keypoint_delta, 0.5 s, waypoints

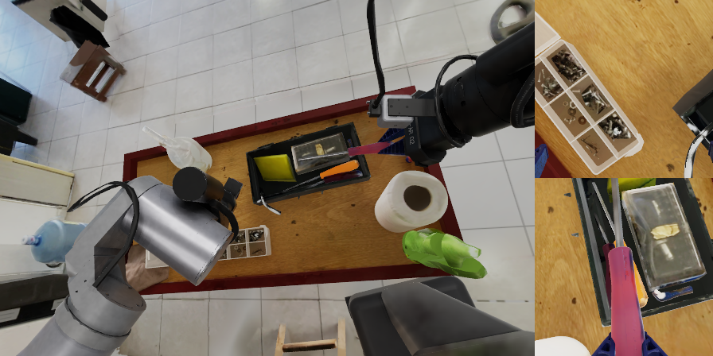R 79 506 192, -62 78 2, 4 1 100, 18. L -255 507 66, -29 94 17, 49 -1 87, 102. Camera 703, -28 92 27, 96 29 0

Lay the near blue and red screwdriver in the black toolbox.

R444567520512502478504504442 L500500500502500504498500496
